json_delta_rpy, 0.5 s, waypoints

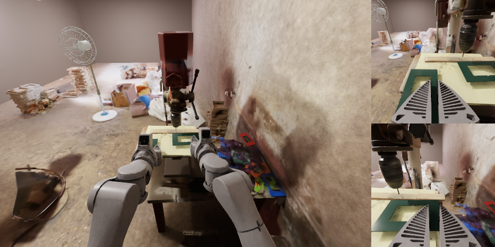R 646 -36 41, 94 8 -34, 8 -100 -2, 21. L 576 170 38, 89 5 -45, 5 -100 -2, 14. Base. Camera 45 25 511, 84 0 -54, 0 -100 0

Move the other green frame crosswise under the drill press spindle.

{"right": {"position": {"x": -2.2, "y": -27.3, "z": -0.1}, "rotation": {"roll": -0.5, "pitch": 0.7, "yaw": -1.3}, "grip": 0.00}, "left": {"position": {"x": 2.7, "y": -6.6, "z": 0.3}, "rotation": {"roll": 0.6, "pitch": 0.1, "yaw": -5.7}, "grip": 0.00}}
